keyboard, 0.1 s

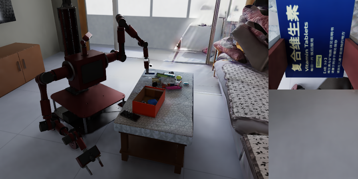R -270 1151 993, 55 67 -49, -67 1 -74, 92. L 137 773 1895, 12 99 2, -9 3 -100, 46. Base. Head 40 42. Camera 877, 0 46 89, 100 0 0

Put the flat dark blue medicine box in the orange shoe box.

L> d23 r11 s18 i1 e4 l1 x3
